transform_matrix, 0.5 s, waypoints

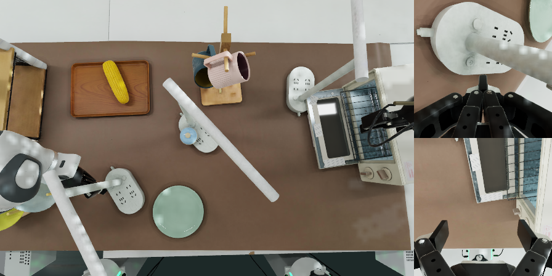R 534 -440 304, -15 0 -99, -2 -100 0, 88. L 358 353 67, -44 -41 -80, -54 -60 59, 0. Camera 456 -6 864, 11 0 -99, -1 -100 0
right matrix: 0.989 -0.017 -0.146 0.534 -0.017 -1.000 -0.001 -0.440 -0.146 0.003 -0.989 0.304; gripper: 0.088
left matrix: 0.721 -0.538 -0.435 0.358 -0.691 -0.598 -0.405 0.353 -0.042 0.593 -0.804 0.067; gripper: 0.000

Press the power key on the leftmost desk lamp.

left matrix: 0.705 -0.574 -0.416 0.370 -0.709 -0.571 -0.414 0.345 0.000 0.586 -0.810 0.055
